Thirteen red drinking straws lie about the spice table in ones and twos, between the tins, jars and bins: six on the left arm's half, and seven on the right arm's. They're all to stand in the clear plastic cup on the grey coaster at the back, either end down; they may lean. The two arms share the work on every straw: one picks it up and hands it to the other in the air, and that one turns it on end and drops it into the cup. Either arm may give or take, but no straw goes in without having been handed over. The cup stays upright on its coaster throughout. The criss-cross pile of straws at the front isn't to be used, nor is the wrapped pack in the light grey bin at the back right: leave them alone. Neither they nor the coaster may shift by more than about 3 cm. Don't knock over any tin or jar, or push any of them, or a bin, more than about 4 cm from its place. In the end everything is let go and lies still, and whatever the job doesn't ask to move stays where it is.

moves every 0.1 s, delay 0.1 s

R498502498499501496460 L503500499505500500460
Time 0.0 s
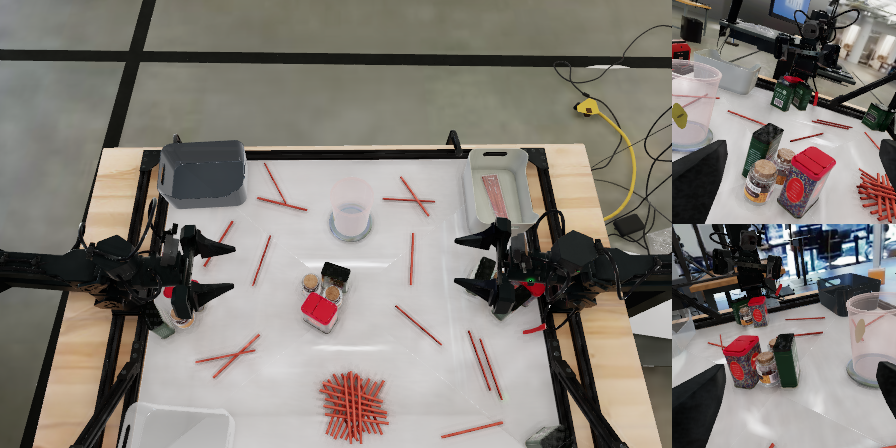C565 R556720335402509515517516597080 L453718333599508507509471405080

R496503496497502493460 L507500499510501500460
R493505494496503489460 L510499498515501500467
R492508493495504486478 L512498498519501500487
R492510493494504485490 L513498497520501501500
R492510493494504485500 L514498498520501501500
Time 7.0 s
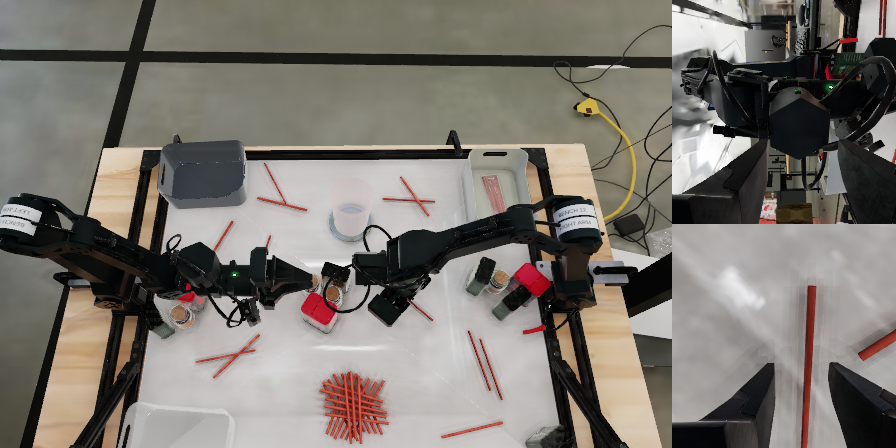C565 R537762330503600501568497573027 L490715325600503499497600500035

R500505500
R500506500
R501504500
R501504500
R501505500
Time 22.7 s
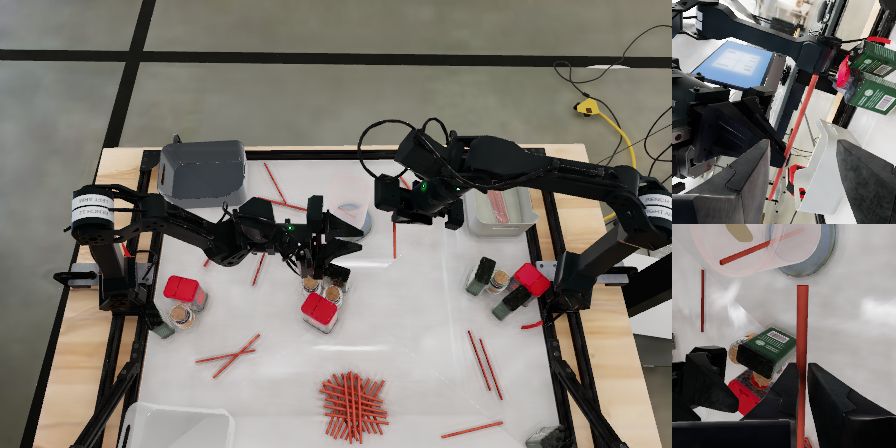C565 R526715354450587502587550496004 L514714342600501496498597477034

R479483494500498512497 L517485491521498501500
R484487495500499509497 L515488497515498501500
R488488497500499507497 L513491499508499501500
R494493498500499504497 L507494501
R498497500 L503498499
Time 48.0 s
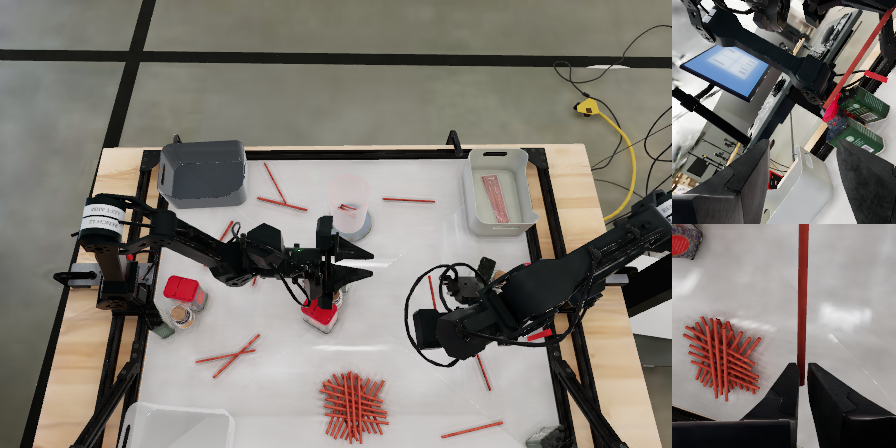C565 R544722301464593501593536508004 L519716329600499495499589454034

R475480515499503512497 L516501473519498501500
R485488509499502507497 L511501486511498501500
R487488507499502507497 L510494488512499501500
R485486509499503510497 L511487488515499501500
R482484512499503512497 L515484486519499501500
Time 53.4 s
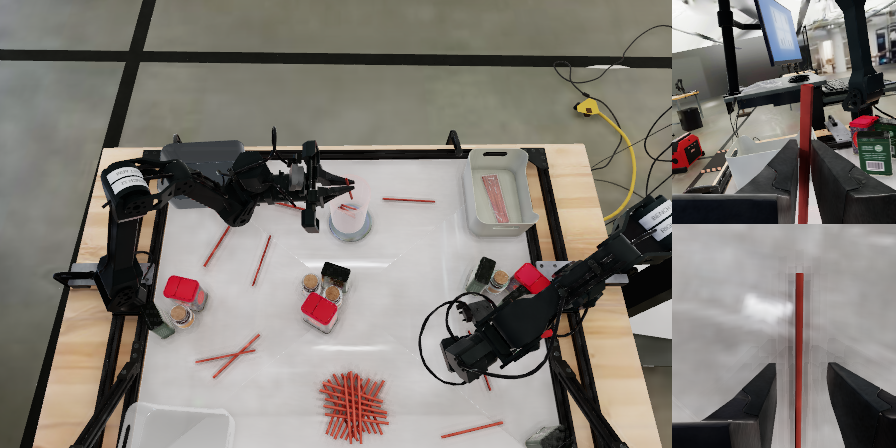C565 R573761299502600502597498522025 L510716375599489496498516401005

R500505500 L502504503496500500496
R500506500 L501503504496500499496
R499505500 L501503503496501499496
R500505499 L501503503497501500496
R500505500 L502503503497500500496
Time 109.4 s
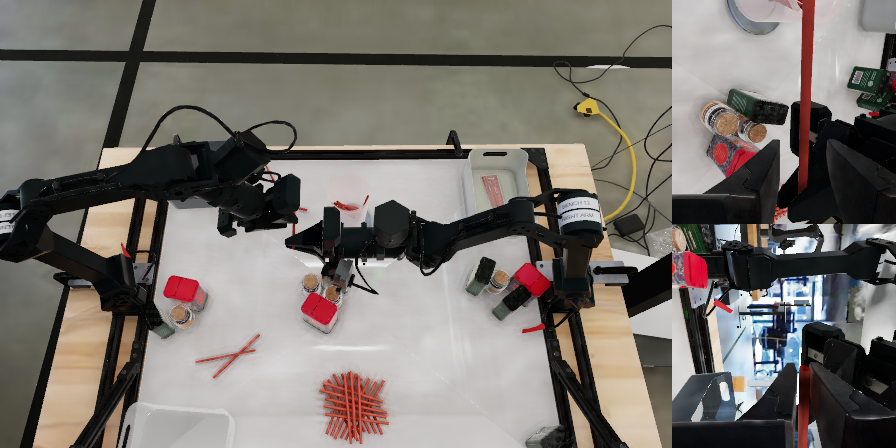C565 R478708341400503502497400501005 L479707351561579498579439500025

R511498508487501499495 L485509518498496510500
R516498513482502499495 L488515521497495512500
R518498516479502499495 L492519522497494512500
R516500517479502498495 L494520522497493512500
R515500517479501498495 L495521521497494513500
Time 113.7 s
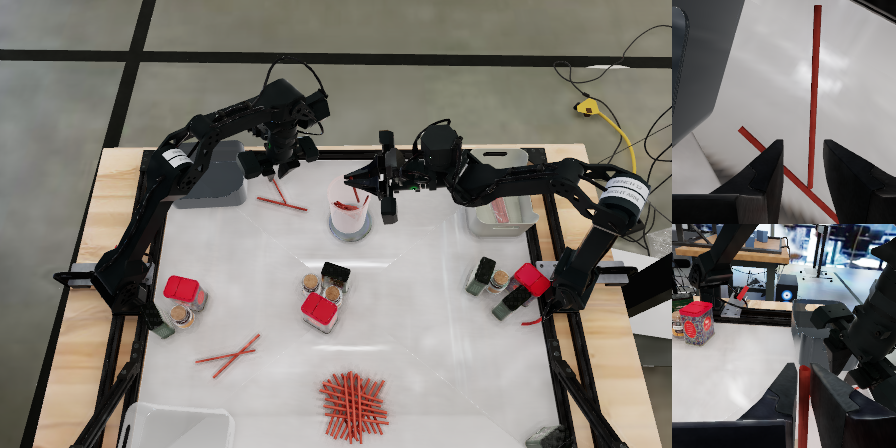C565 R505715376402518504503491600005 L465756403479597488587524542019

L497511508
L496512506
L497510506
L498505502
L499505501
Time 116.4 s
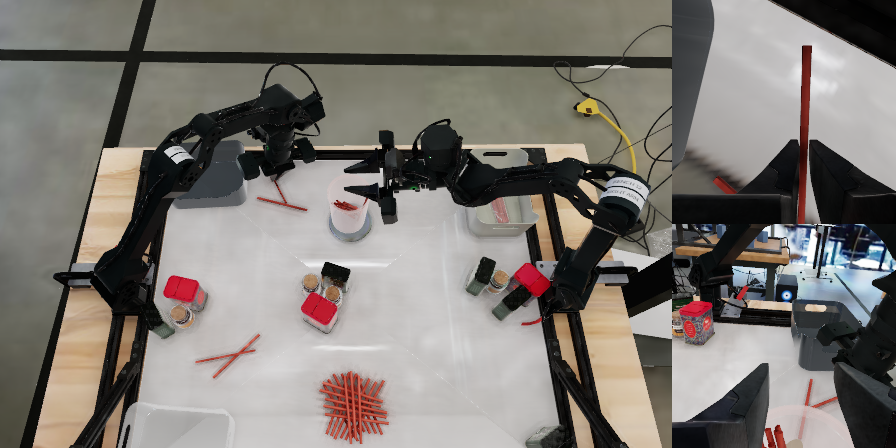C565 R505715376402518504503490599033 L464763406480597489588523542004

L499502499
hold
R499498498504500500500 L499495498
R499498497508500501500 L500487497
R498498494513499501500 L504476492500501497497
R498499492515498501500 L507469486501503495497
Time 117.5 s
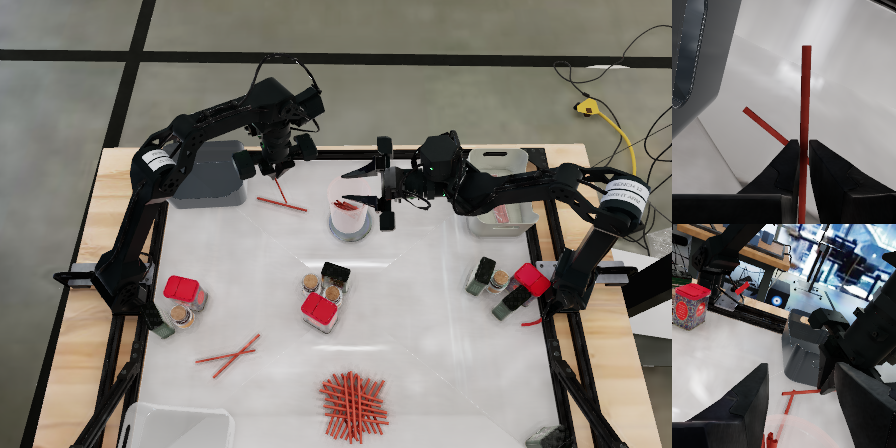C565 R504714371401515505499460592033 L467746397491599492592511538004

R498499491513499501500 L509478476502504492497
R498500492512499501500 L507481478501504493497
R498500490512499501500 L509482477501504492497
R497500488514499501500 L510480475502505490497
R498501491511499500500 L508485481501504493497
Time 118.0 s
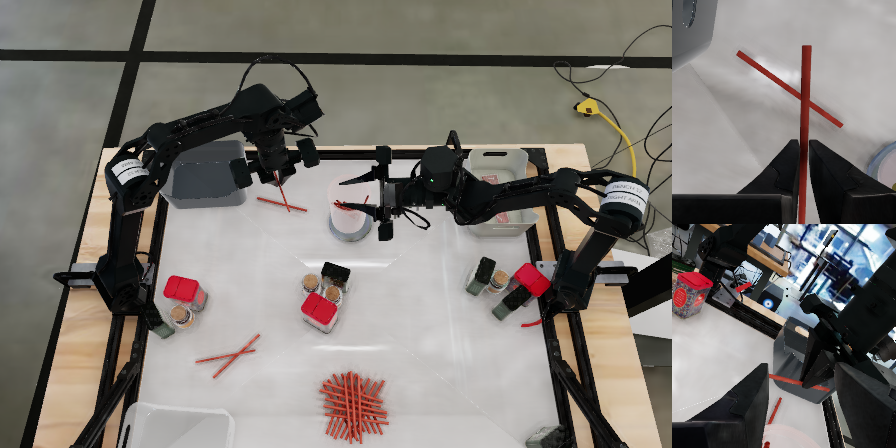C565 R503714367401512506498444583033 L471738387502600495595500532004

R497500489512499501500 L508486481501504493497
R496501486514499501500 L509483478502504490497
R495501482518499501500 L511480473503505488497
R496502483518499501500 L511481472502506488497
R495503481518499501500 L510482473503506488497
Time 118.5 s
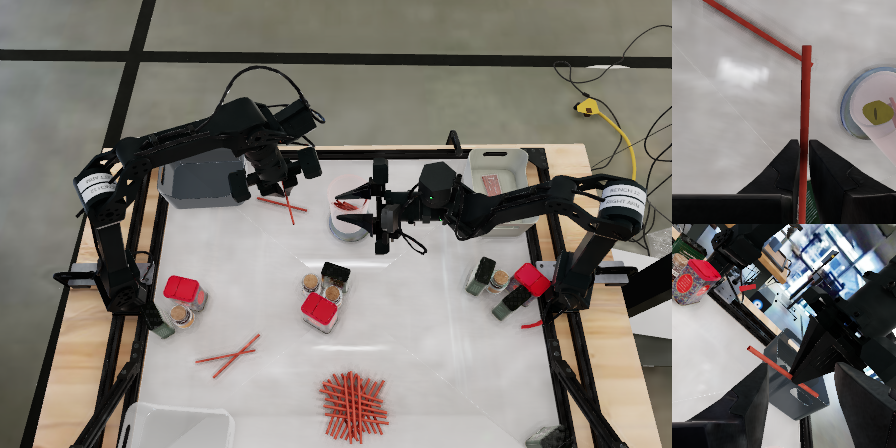C565 R500714360401509506497423564033 L476728375520598498595481523004

R494504479517498501500 L510482474502506488497
R494503478517498501500 L510482475502505489497
R494503478518499501500 L511483475502505489497
R492501477518499502500 L512483475503506488497
R491500477518499501500 L512482474503506488497
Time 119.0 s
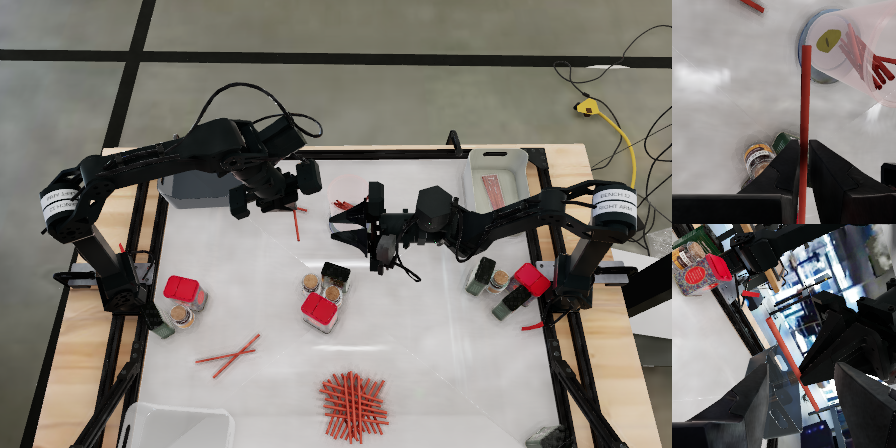C565 R497715349400506505496407536033 L481719362540592500591461512004

R488493480518498501500 L511482476502506488497
R486487482518498501500 L510483478502505489497
R484486488518499501500 L512484484503506489497
R483486492517499501500 L515485486502506489497
R485488497512499501500 L513487492502504491497
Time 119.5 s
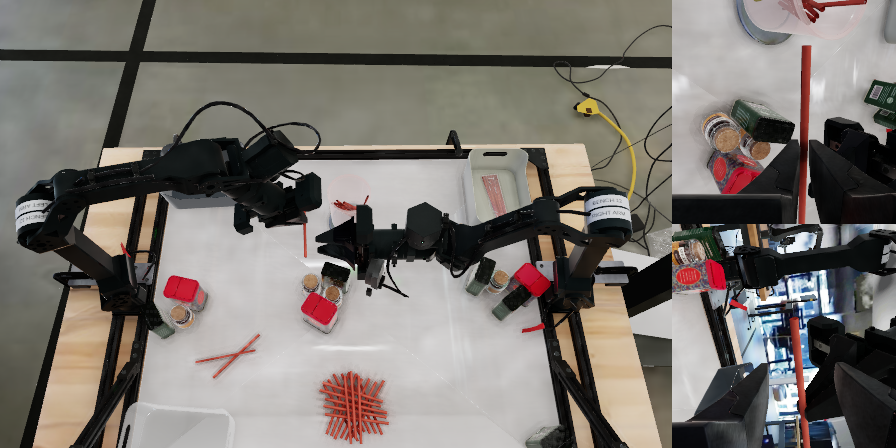C565 R491710341400504503497401509033 L487712353555583499583445503004

R488490499508499501500 L511490494501503494497
R493496500503500500500 L506495498501502497497
R498499500 L502498499
hold
hold
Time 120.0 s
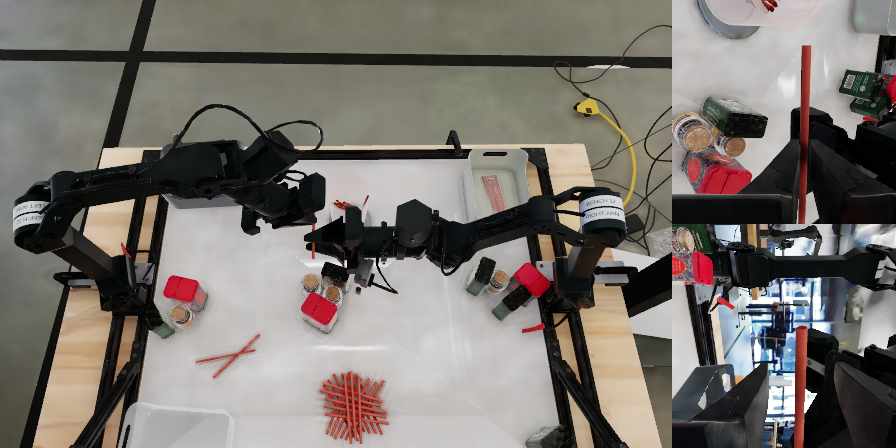C565 R487707341400503502497400500033 L491708351562579498579438499004

hold
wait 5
R500500500500500500466
R500500501500500500466
R500500501500500500479
R500500500500500500494
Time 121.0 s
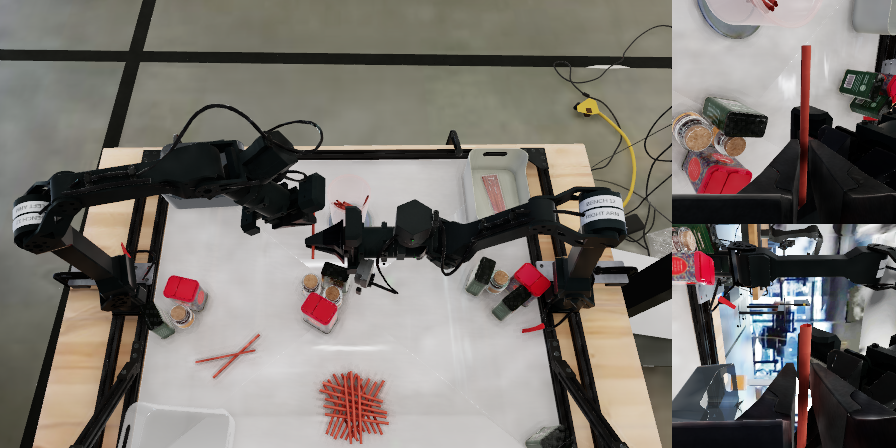C565 R487708341400503502497400500006 L490708351562579498579438499004

R500500499500500500495
R500500500500500500495
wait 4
L497497500500500500523
L494493500500500500523
R502499502497500500495 L486495495501503501517
R505499503494500499495 L481499491502507503500
R508498507489501499495 L477507486504511505500
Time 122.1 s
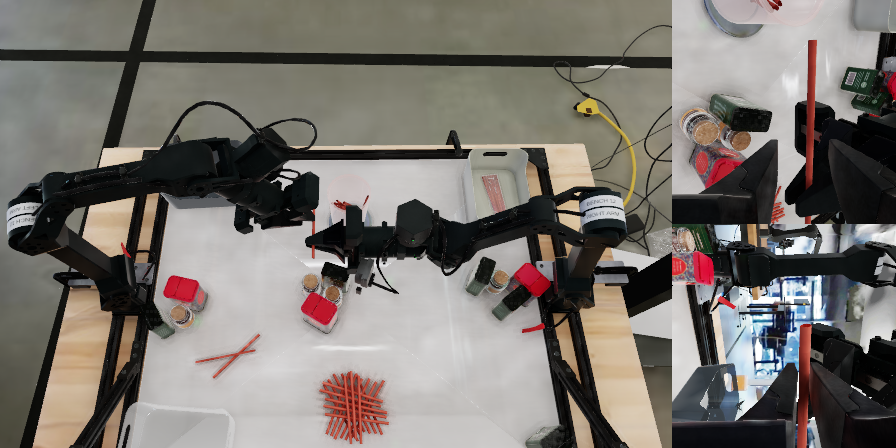C565 R487707342400503503497400503005 L486707350560580496580440495025

R511499510486501499495 L476512483505513506500
R511500512484502499495 L477517481505514506500
R511501513484501499495 L479517482505514506500
R509501514484501499495 L480518482505514506500
R509502514484501499495 L481520481505515506500
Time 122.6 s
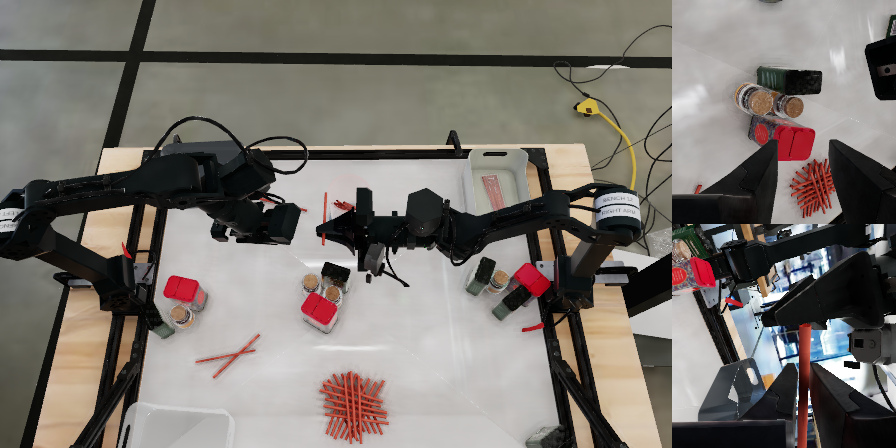C565 R492707347400505505497404527005 L475713342551586490582449473025

R508503514484501499495 L482521481505515506500
R508504515484501498495 L482521482506514506500
R507503515484501498495 L482520482506514506500
R507503515484502499495 L483521482506514506500
R506504515484502499495 L484521481505514506500
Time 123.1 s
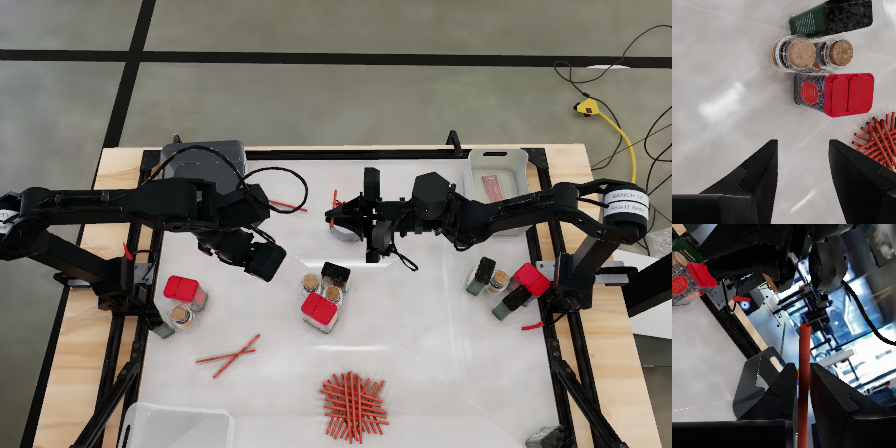C565 R496708355401508506496416555005 L465724331537592486575462446025

R507505515484501499495 L484522481505514506500
R506504515484501499495 L484521481505514506500
R506505515483501499495 L484521482506514506500
R506505515483501498495 L484520481505515506500
R506505515484501499495 L484520481505515506500
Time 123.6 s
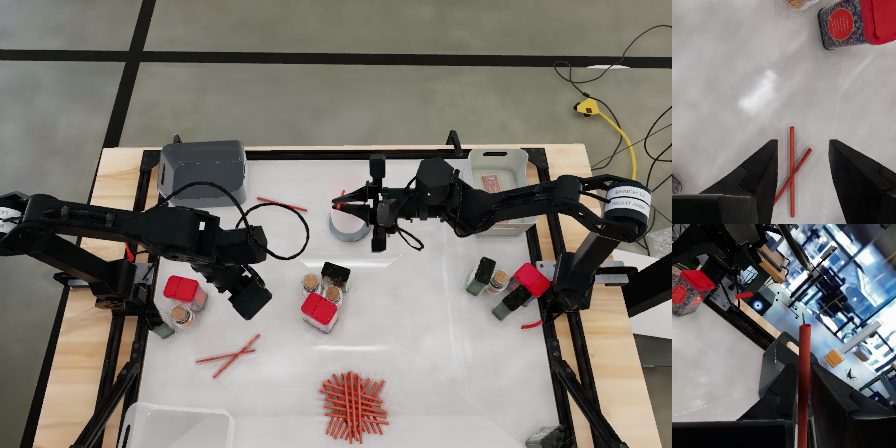C565 R500711363401511506497435576005 L457734322524596487562475426025

R505506515484502499495 L484520480505514506500
R505506514484502499495 L483520480506514506500
R505507515484501498495 L483519480506514506500
R505506515484501499495 L483518480506514506500
R505508514484501499495 L482517478505515506500
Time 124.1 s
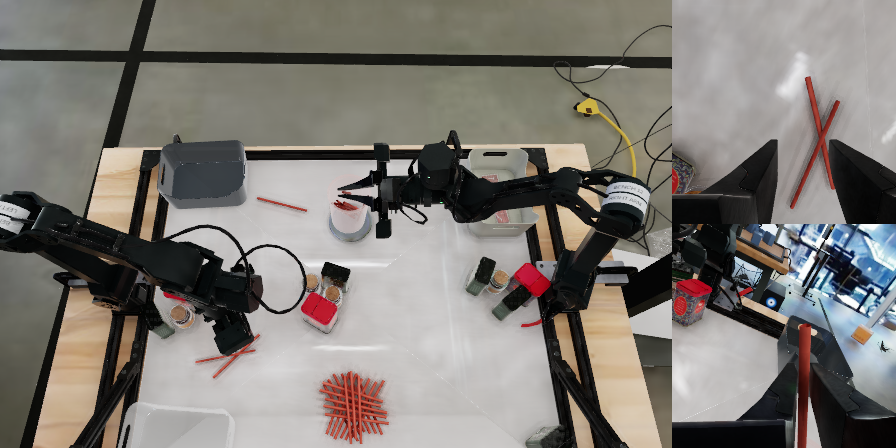C565 R502713370401514506499456590005 L449743313512599491546487412025

R505509513485501499495 L482515479505514506500
R503506508490501499495 L489509487503509504500
R503505505492501499495 L491506490503507503500
R503505506492501499495 L490505490503507503500
R503506506492501499495 L489506488503507503500
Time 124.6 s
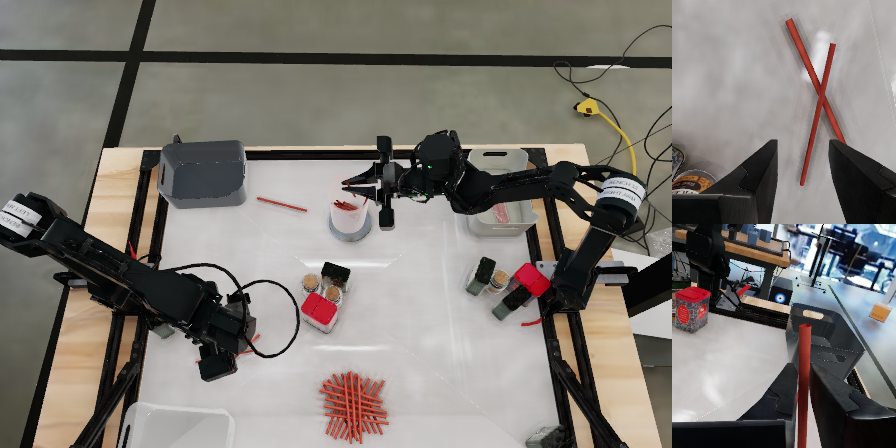C565 R504716374401516505501475597005 L442748305503600497529496404025

R503506505493500499495 L492504491502505502500
R501503503496500500495 L496502495501503501500
R501502502497500500495 L496502496501503501500
R501503501497500500495 L495502496501503501500
R501503502497501500495 L495501495501503501500
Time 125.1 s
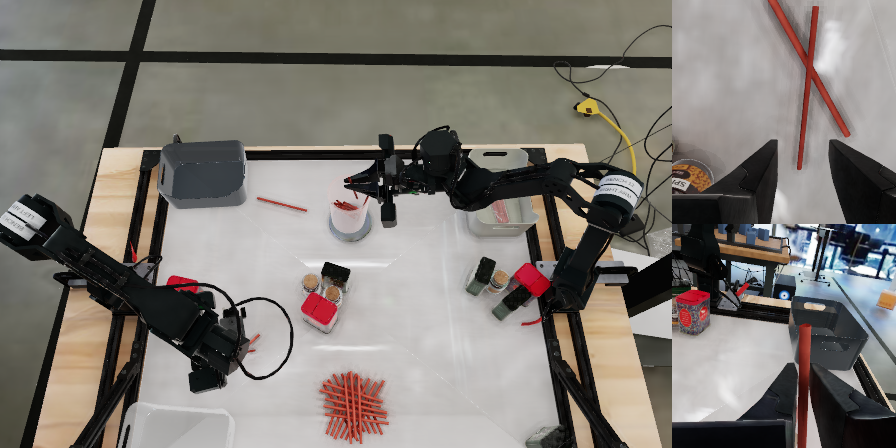C565 R505718376402517504502485599005 L438750301499600499520500402025

R501503501497501500495 L496500496501502501500
R501503501497500500495 L497500496501502501500
R501503501497500499495 L497501497
R501503501497500499495 L496501497501502501500
R501502501 L497500497
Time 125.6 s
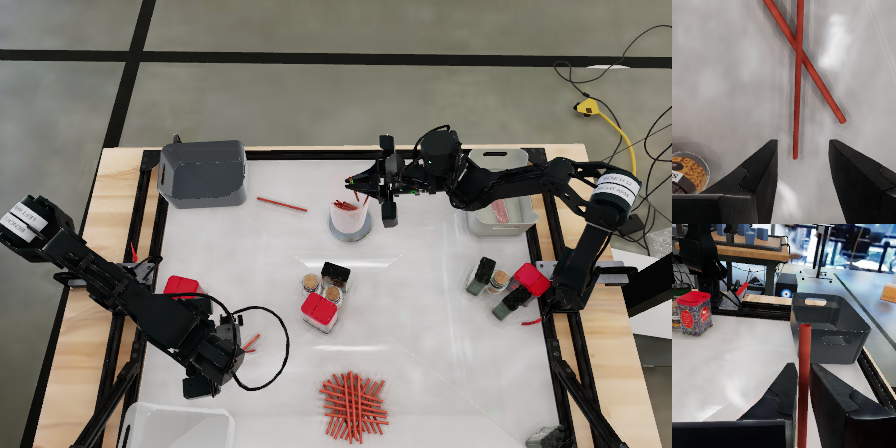C565 R506720377402518504502489599005 L437750300498600501517501402025

L499500498
hold
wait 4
L500511501500500500494
L500519501500501500494
L499521502
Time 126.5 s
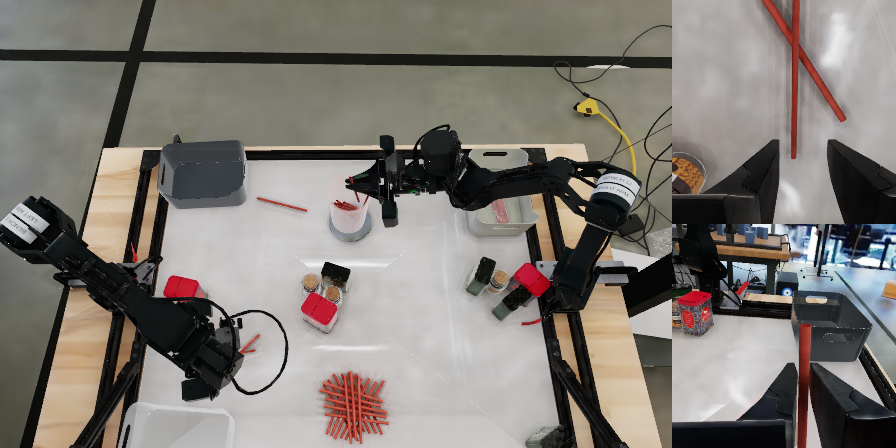C565 R506720377402518504502490600005 L436753299497600501516502401022

L500516501
L500513501
L500509501
L500507500
L500507500
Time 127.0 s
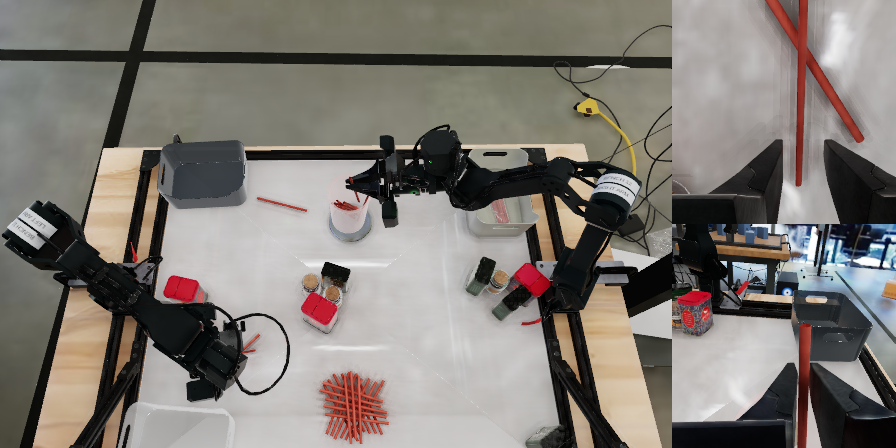C565 R506720377402518504502490600005 L436760300497600501516502401020

L500507501
L499506501
L499505500
L500505500
L500505500
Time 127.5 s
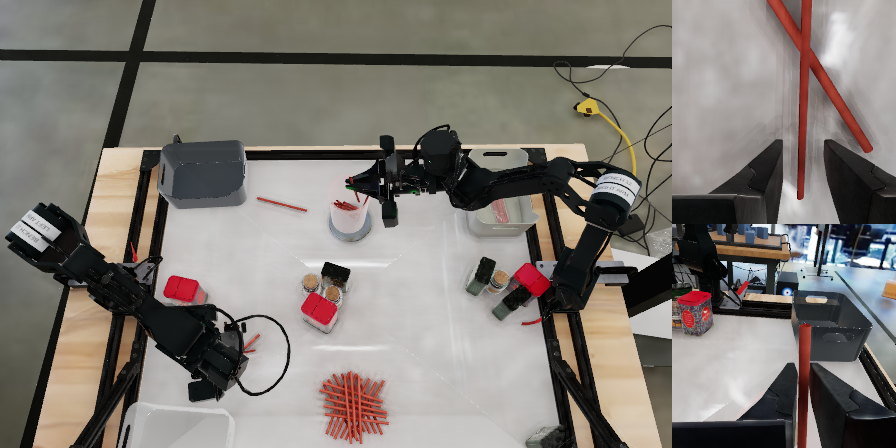C565 R506720377402518504502490600005 L436763300497600501516502401020

L500503500
hold
hold
hold
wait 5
R500499500500500500529 L500500500500500500480
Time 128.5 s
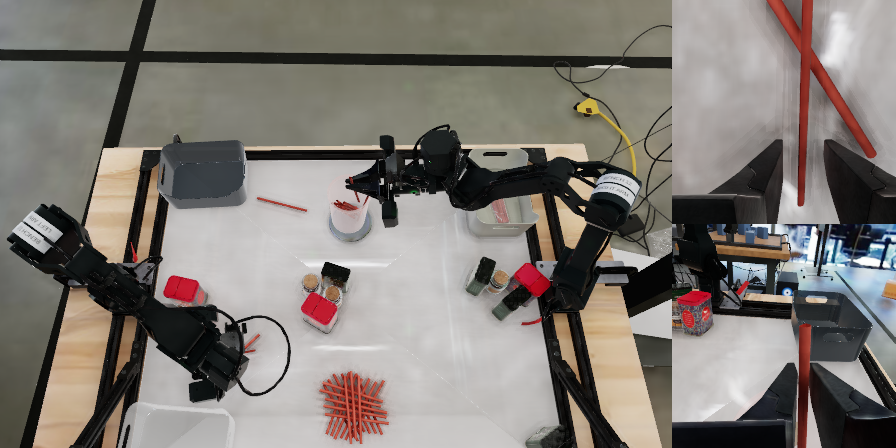C565 R506720377402518504502490600005 L436764300497600501516502401020

R500500500500500500529 L500500500500500500480
R500500500500500500523 L500500500500500500491
R500500500500500500505
hold
hold
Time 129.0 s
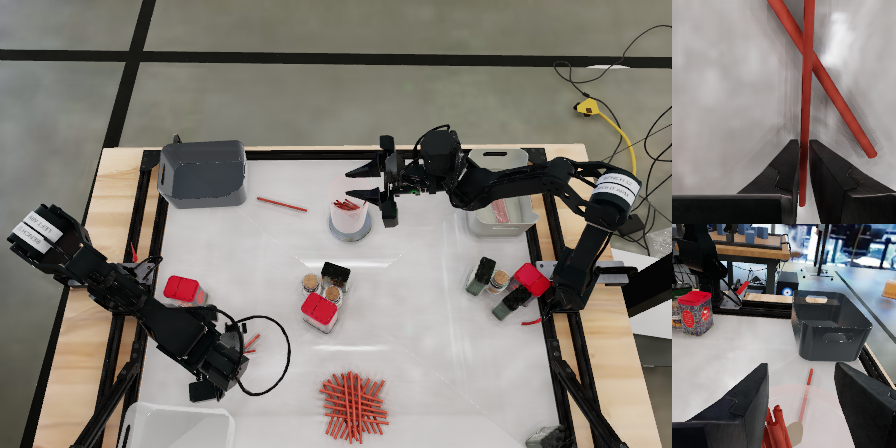C565 R506720377402518504502490600033 L436764300497600501516502401004

hold
R498499494504500501500 L501492500
R495498488508500501500 L500485500
R493498481514499501500 L503474500498496498497
R492497477517499501500 L506467501497492496497
R491499475518498501500 L510464502495486494497
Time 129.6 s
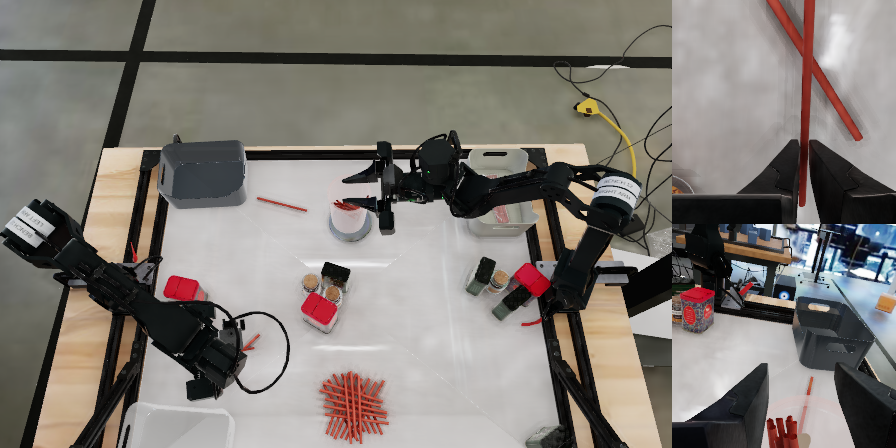C565 R503719370401516505501474597033 L437755300500600500521500402004

R490497475518498501500 L511465504494483493497
R491498475518499501500 L515467506493482492497
R491500474518499501500 L518468506493482492497
R491499475517499501500 L522469507493482492497
R491499474517498501500 L523471508494482493497
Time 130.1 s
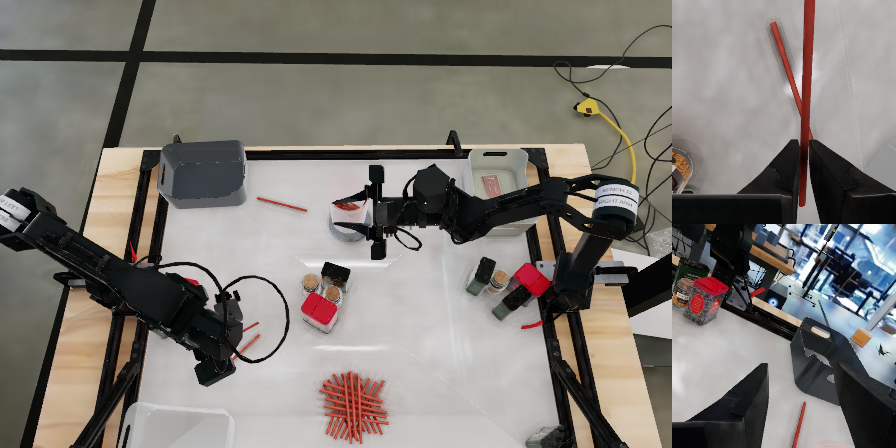C565 R499718359401513506499448586033 L444740302513599492545487412004

R495501485511499500500 L514483505496489496497
R495501484511499500500 L515484505496489495497
R493501480514499501500 L520482507494486494497
R490499474518498501500 L525478509493482492497
R491500475518499501500 L523481509493482492497
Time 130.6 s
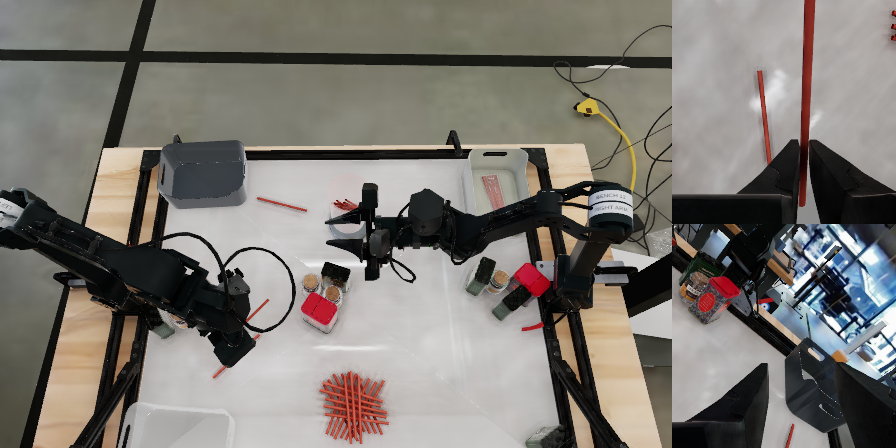C565 R495717349401511506497429570033 L454730306525596488564474427004

R491499475517499501500 L522483508494483492497
R490499475518498501500 L522484508493483492497
R489498475518498501500 L522484509493482492497
R490498475518499502500 L522484508493482493497
R489496475517499502500 L522483509494482493497
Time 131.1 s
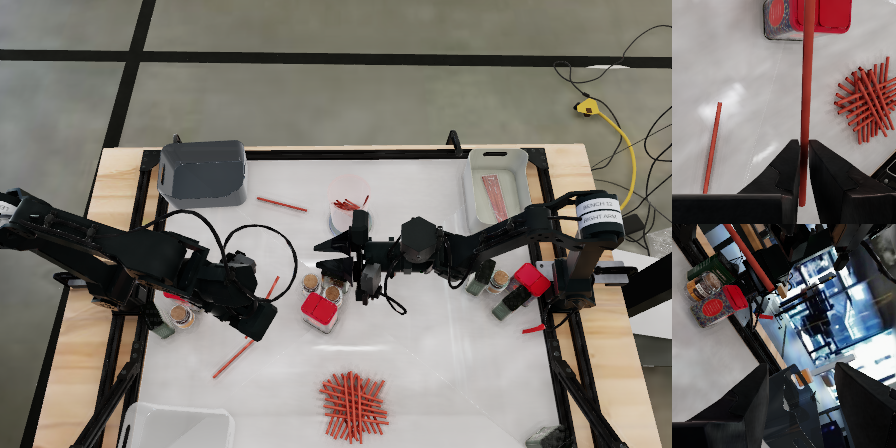C565 R490717336400507505496411544033 L465722309542590487578458453004

R488495476518499501500 L523483510494482492497
R486490480518498501500 L522483510494482492497
R485486482518498501500 L522483510493482492497
R484484487518498501500 L520484509494483493497
R483485492518499501500 L518485508494484493497
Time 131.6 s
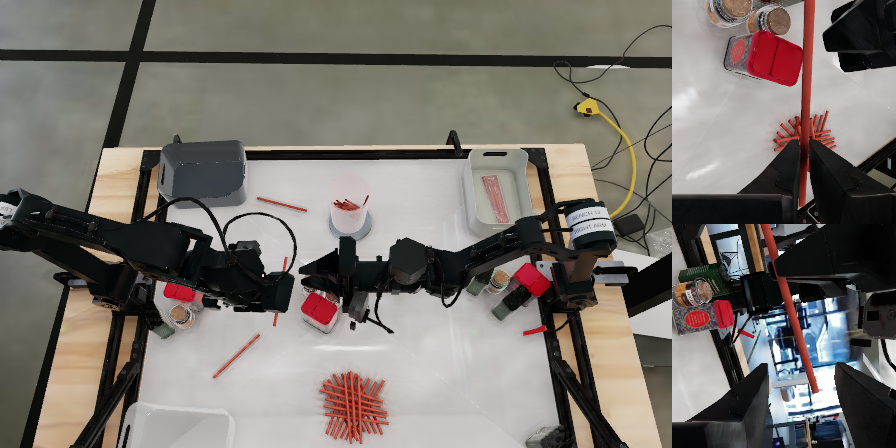C565 R482711325400504503497401512033 L477713314557582495581443486004

R485489497512500501500 L515487506496489495497
R488491499507499500500 L512490504498494497497
R493495500 L506494502
R497499500 L502498501
hold
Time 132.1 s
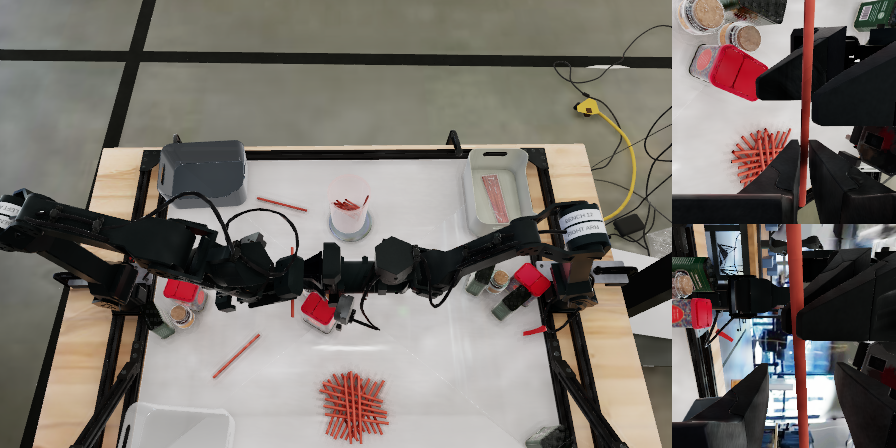C565 R477707325400503502497400499033 L482709316562579498579438497004

hold
hold
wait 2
R500500501500501500466
R500500500500500500466
R501501500500500500479
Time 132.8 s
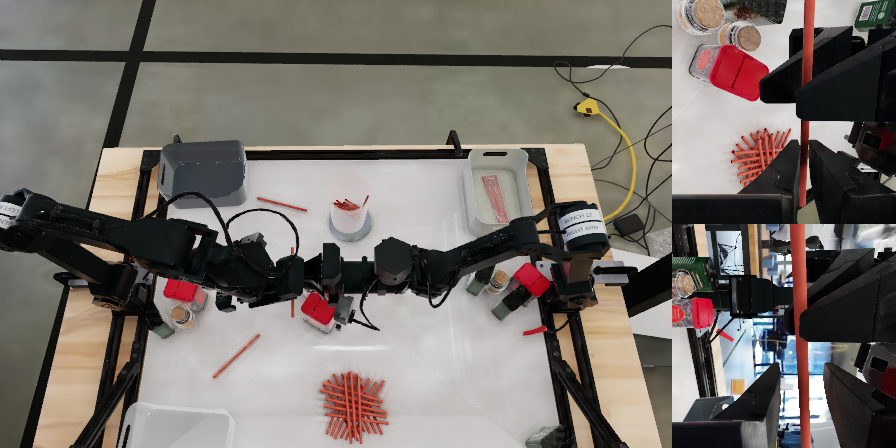C565 R477708324400503503497400499007 L482709316562579498579438497004

R500500500500500500494
R500500499500500500494
R500500500500500500494
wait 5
L496497500500499500523
L492493499500500500523
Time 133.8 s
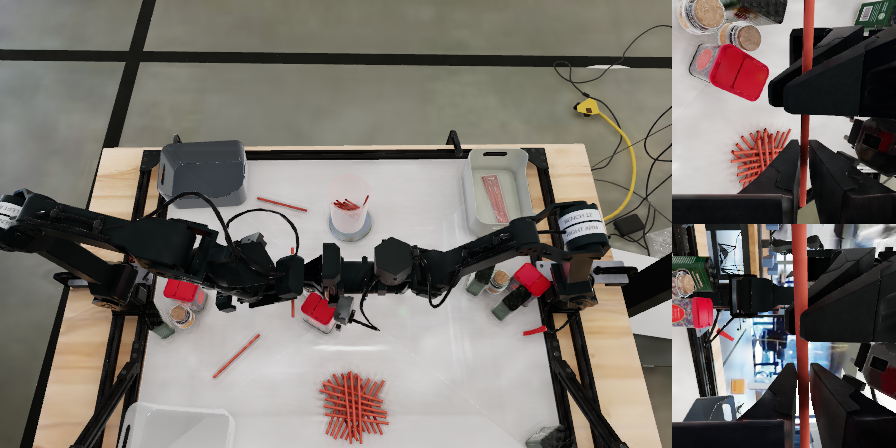C565 R477708325400503503497400499005 L482709316562579499579438497008

R503500502497500500495 L485495498501503502518
R505499504494501500495 L479500495501505504500
R510499510488501499495 L476509493502508507500
R514498516484502499495 L476516492504510509500
R517502522481502499495 L478520491504511509500
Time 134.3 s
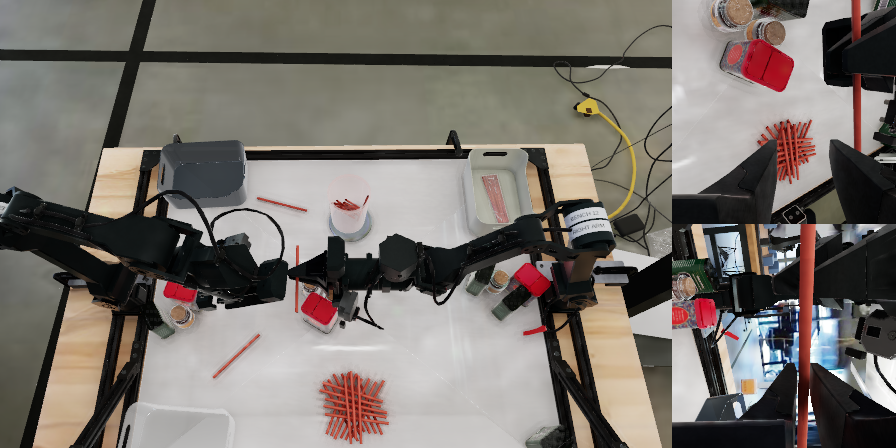C565 R481707328400504504496401514005 L472711314555584496583445488026

R517503524481502499495 L480523492504511509500
R516505525481501499495 L482524492504511509500
R515503526481501499495 L483525492504511509500
R515505527481501499495 L485526492504511509500
R514506527481502499495 L487526492504511509500
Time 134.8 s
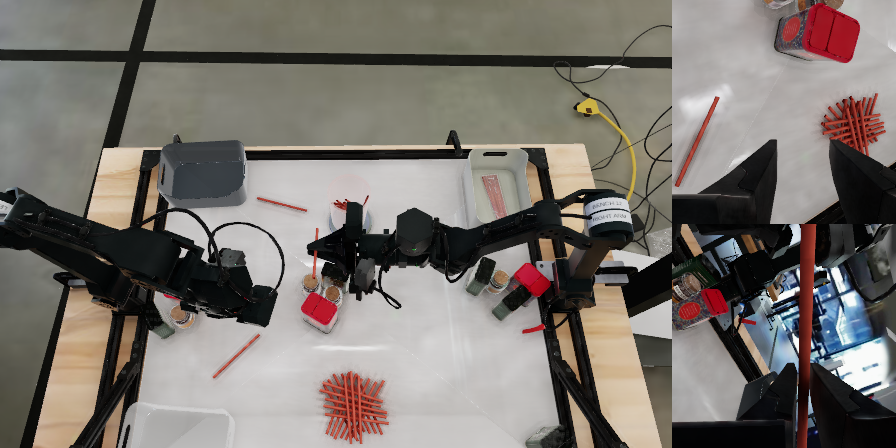C565 R489709341400507506496411546005 L463723310540592493586460469026

R513507527481502498495 L487527492503511510500
R513506527481502498495 L487527492503511510500
R513507526481501499495 L489527493504511509500
R513508527481501499495 L490528493504511509500
R512508527481501499495 L491528494504510509500
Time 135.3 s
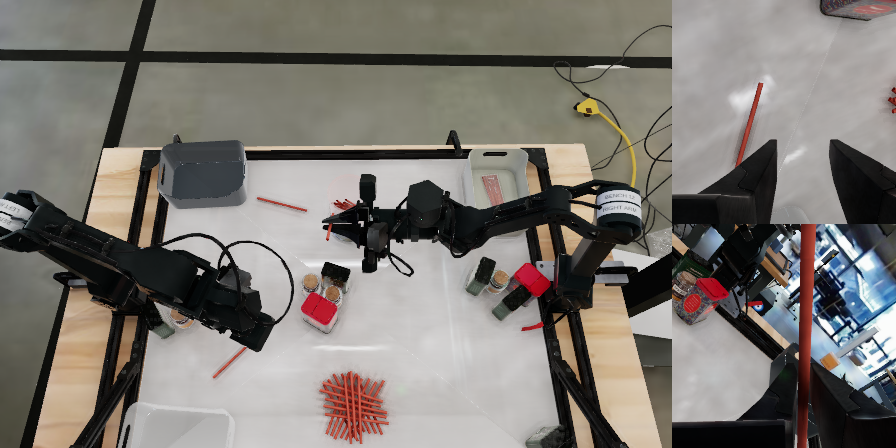C565 R495712353401511507497429571005 L457734307524597493585475453026

R512509526481502499495 L491528494504510509500
R512510526481502498495 L492528494504511509500
R511510527481502498495 L492529494503511509500
R511511526481501499495 L493529495503511509500
R510512524483501499495 L494527496503510508500
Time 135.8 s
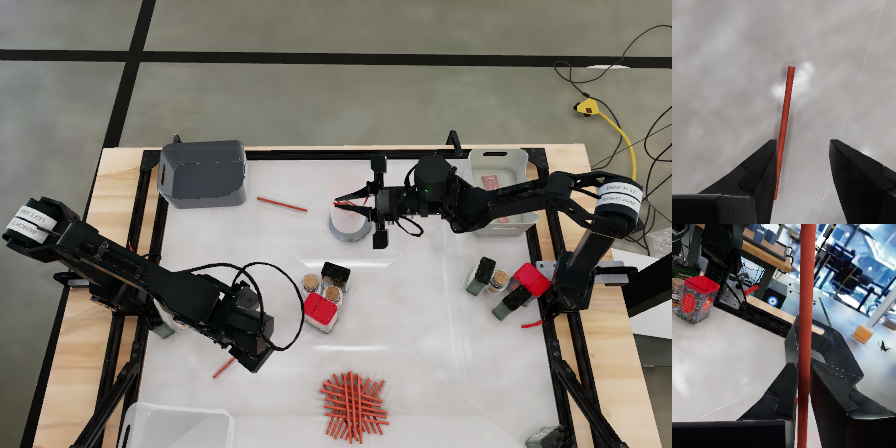C565 R502717368401515506500459591005 L452750305506600497576494435026

R507508514489501499495 L496518497503506505500
R505507510490501499495 L498514498502504504500
R505507511490500500495 L499514498501504503500
R506507513490501500495 L498514499501503503500
R504506508492501499495 L498511499501503502500
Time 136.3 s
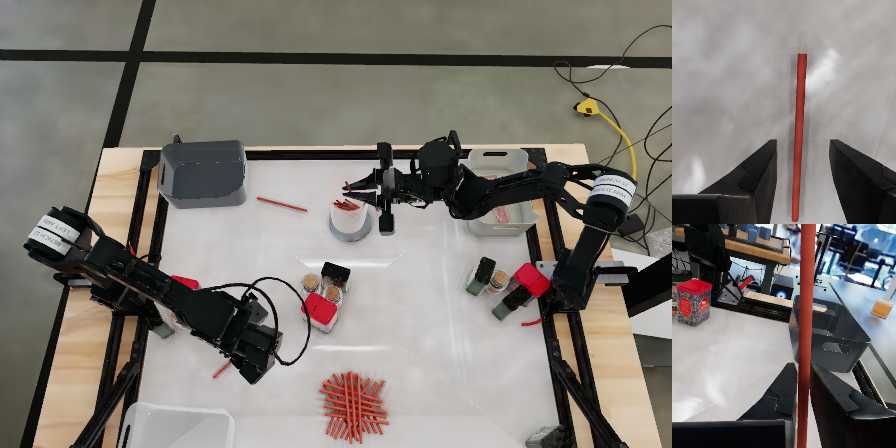C565 R505721375401516505502478598005 L451758304498600501570502428026

R502503504496500499495 L500506499
R502504503496500500495 L500506499
R502503504496500500495 L500506500
R502504503496501500495 L500506500
R502503503497500500495 L500506500
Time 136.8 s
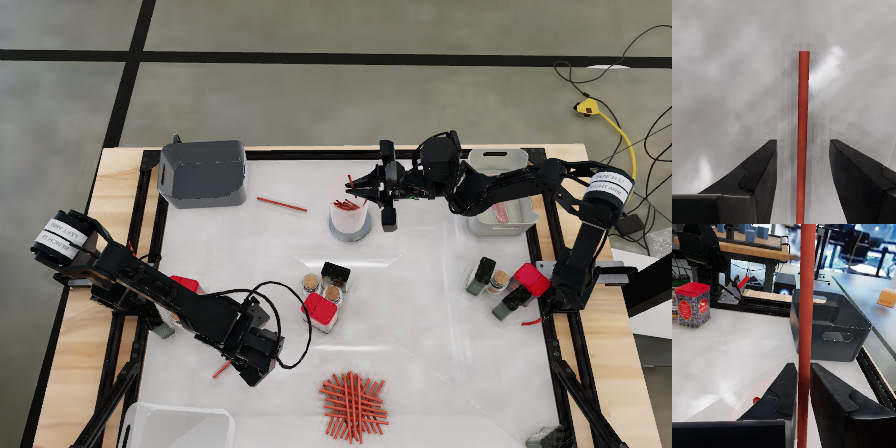C565 R506723376402517505502486599005 L450761304497600501569503428026

R502505503497500499495 L500505499
R502504503497500499495 L499505499
R501503502497501500495 L499505499
R500501501 L499503500
hold
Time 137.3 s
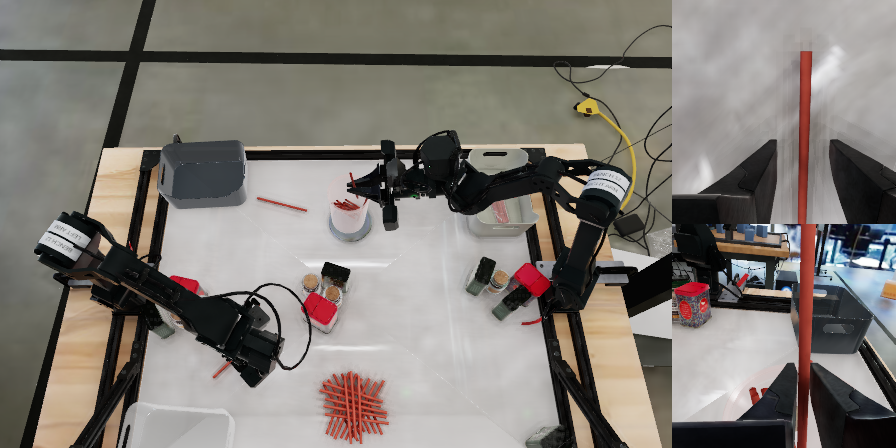C565 R507724377402518504503490600005 L450764304497600501569503427026

hold
hold
hold
R501500501500500500529 L501500500500500500474
R500500500500499500529 L500501499500500501474
R500500500500500500523 L501500499500500500486
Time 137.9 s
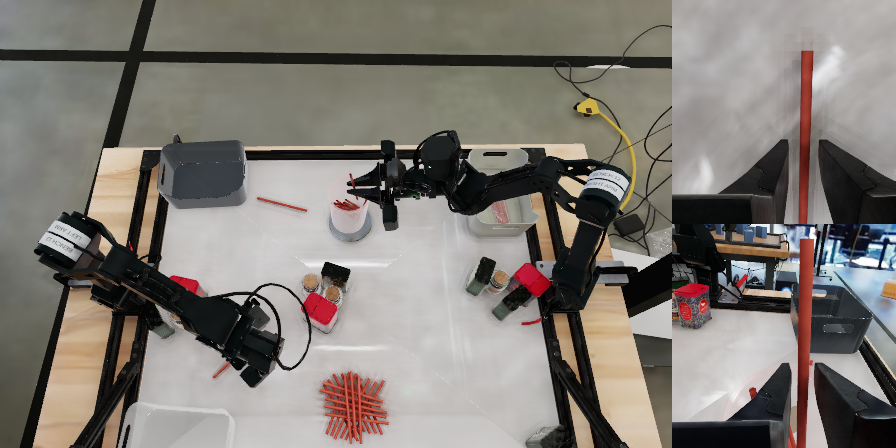C565 R507725378402518505503491600029 L450764304497600501569503427004

R500500500500500500505
hold
hold
hold
R498499492506499500500 L501492501
R496496484513499501500 L501484502
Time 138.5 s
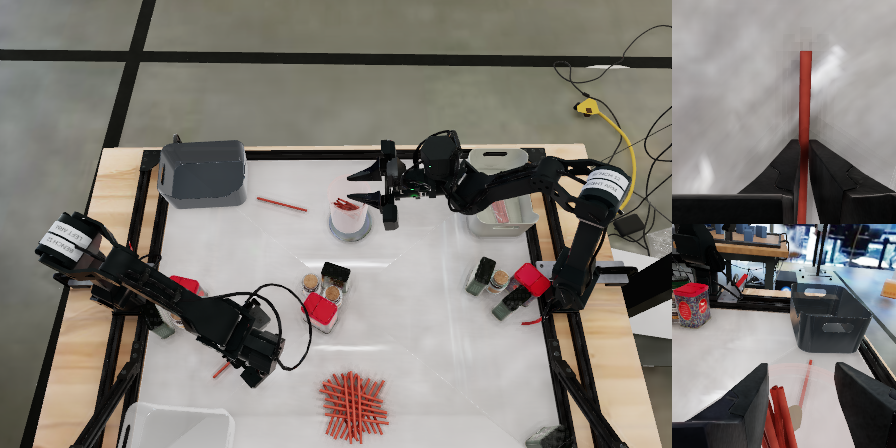C565 R507725377402518504502489599033 L451763303498600501569502427004

R493496476517499501500 L505474505499497498497
R492496474518499501500 L509468508498495495497
R494497481513499501500 L508476506498496496497
R495496481513499501500 L509478508498494495497
R494495477515499501500 L512473512497491492497
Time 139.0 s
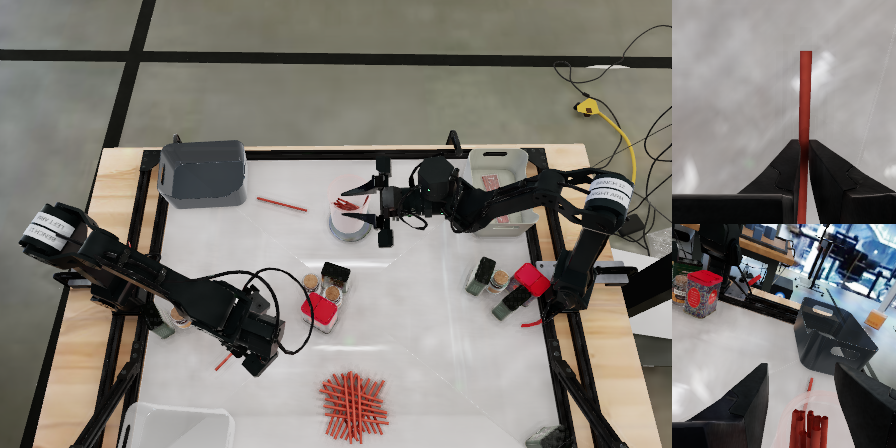C565 R503723366401515506500464593033 L454751306502600499573497432004

R495497480513499501500 L511477510497492493497
R495497480514499501500 L512477511497492493497
R494497477516499501500 L514474514496491492497
R494497480514499501500 L512479513497492493497
R494496480513499501500 L513480513497492493497
